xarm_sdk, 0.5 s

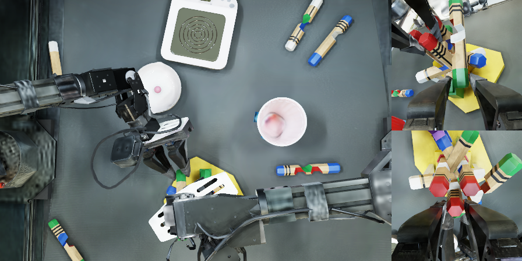R -70 37 149, -1 0 -100, -54 84 0, 22. L -28 71 105, -81 -41 -42, -20 87 -46, 21. Camera 7 -5 863, 7 6 -100, 0 -100 -6
right.set_servo_cartesian([-70.0, 37.0, 149.0, 179.9, -0.3, -147.6])
right.set_gripper_position(296)
left.set_servo_cartesian([-28.4, 70.6, 104.9, -132.4, -51.5, 152.4])
left.set_gripper_position(290)

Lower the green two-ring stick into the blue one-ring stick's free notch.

right.set_servo_cartesian([-70.1, 37.0, 149.0, 179.9, -0.3, -147.6])
right.set_gripper_position(0)
left.set_servo_cartesian([-27.5, 60.0, 105.1, -131.8, -51.3, 152.0])
left.set_gripper_position(0)
